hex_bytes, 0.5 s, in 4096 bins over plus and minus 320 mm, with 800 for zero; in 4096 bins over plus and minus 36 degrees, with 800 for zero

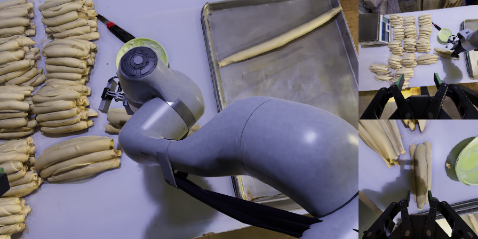R -70 925 288, 0 100 -2, 21 2 98, 57. L -345 611 95, -8 87 49, 99 1 15, 88. Camera 1014, 0 95 31, 100 0 0

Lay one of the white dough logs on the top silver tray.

8057FF8268008008005A6800800800800800800000
